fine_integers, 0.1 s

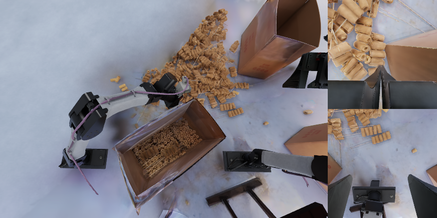R 274 -457 416, 46 2 -89, 0 -100 -2, 87. L 284 -60 127, 0 -70 -71, -90 -31 30, 0. Camera 53 6 830, 28 1 -96, 2 -100 -1
27401,-45719,41605,-30322,94,-7361,8696,28376,-6011,12677,20559,-12962,5391,0

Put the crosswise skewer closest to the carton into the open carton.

27391,-45713,41617,-30319,102,-7363,8700,27788,-5469,11469,20684,-13071,5016,0
